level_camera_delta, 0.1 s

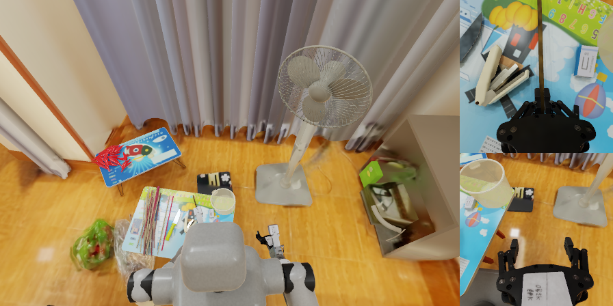R 196 1296 377, -17 57 81, 98 -1 20, 70. L -146 1449 462, -18 80 56, 95 -1 31, 5. Camera 1482, 1 84 55, 100 -1 0

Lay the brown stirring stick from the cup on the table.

L501508498500500500495
